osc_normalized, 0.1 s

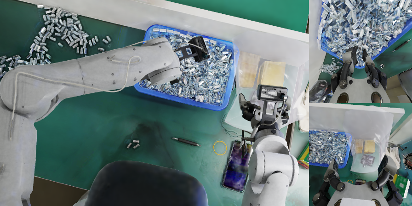R 464 -247 213, 83 11 -54, 13 -99 0, 121. L 496 17 136, 21 -12 -97, -81 -58 -11, 13. Camera 183 -5 1266, 18 4 -98, 24 -97 0

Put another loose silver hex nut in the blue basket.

[0.000, 0.000, 0.000, 0.000, 0.000, 0.000, -1.00, -0.047, 0.015, 0.023, 0.000, 0.000, 0.000, 0.81]
